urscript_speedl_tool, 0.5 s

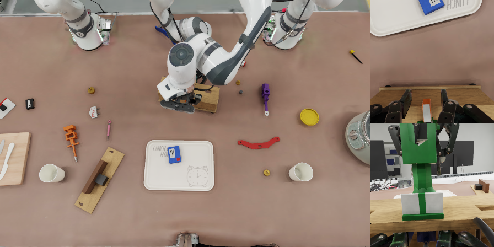R -1 964 495, -22 10 -97, -97 1 23, 35. L -22 891 405, 0 100 2, -97 0 23, 44. Camera 1050, -2 94 33, 100 2 0

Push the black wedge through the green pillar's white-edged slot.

speedl(in_tool([0.000, 0.000, 0.001, 0.00, 0.00, 0.00]), a=5) # right
rq_move(149) # right
speedl(in_tool([0.000, 0.000, 0.000, 0.00, 0.00, 0.00]), a=5) # left
rq_move(122) # left
